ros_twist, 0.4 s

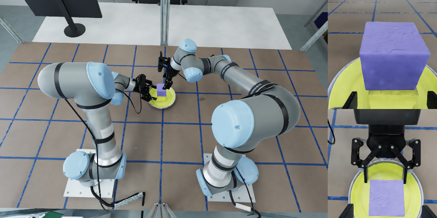R 496 0 177, -1 34 -94, 100 0 -1, 88. L 494 45 62, 0 -85 -53, -100 0 0, 88. Camera -113 1 996, 47 -1 -88, 2 -100 2

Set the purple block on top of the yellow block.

right_twist: {linear: {x: 0.001, y: -0.003, z: 0.014}, angular: {x: 0.00, y: 0.00, z: 0.00}}
right_gripper: {position: 0.088}
left_twist: {linear: {x: 0.000, y: 0.020, z: 0.025}, angular: {x: 0.00, y: 0.00, z: 0.00}}
left_gripper: {position: 0.088}
